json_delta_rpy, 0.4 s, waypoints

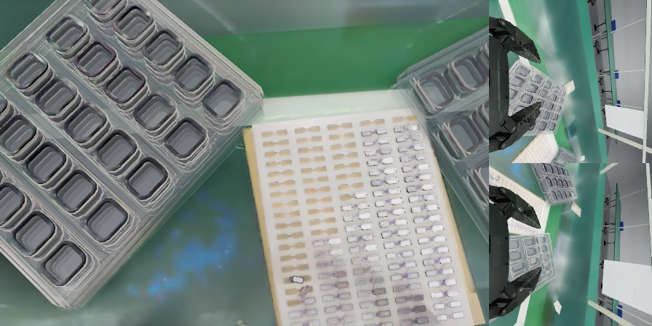R 375 -342 257, 78 19 -59, 25 -97 2, 95. L 382 329 257, 80 -21 -56, -27 -96 -3, 95. Camera 164 3 863, 25 -1 -97, -5 -100 0

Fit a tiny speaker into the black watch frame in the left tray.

{"right": {"position": {"x": -18.5, "y": 31.0, "z": -23.8}, "rotation": {"roll": -0.5, "pitch": 2.5, "yaw": 2.4}, "grip": 0.52}, "left": {"position": {"x": 16.4, "y": -30.5, "z": -23.7}, "rotation": {"roll": 0.0, "pitch": 0.3, "yaw": -5.8}, "grip": 0.54}}
